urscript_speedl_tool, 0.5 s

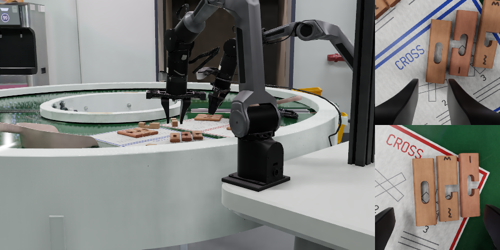R 95 234 1617, -27 94 22, 28 -14 95, 99. L -37 219 1276, -7 98 20, 99 5 11, 32. Camera 288, 0 18 98, 100 1 0

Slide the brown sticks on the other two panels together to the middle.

speedl(in_tool([0.004, 0.009, 0.015, -0.01, 0.02, -0.04]), a=5) # right
rq_move(0) # right
speedl(in_tool([-0.012, 0.011, 0.005, -0.01, -0.02, 0.07]), a=5) # left
rq_move(176) # left
